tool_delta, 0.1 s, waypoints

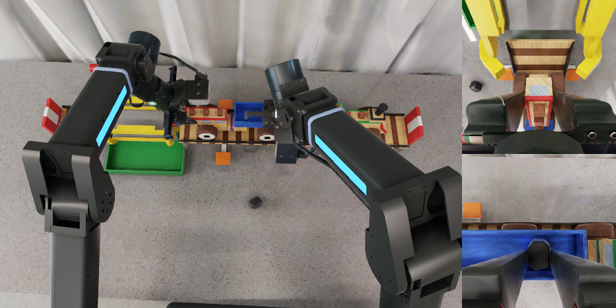R 110 696 338, 1 91 42, 100 0 -3, 23. L -96 715 346, 52 85 -2, 3 0 100, 31. Camera 845, -1 94 33, 100 1 0

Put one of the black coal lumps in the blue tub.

R501500500499500500518 L500500500500500500469
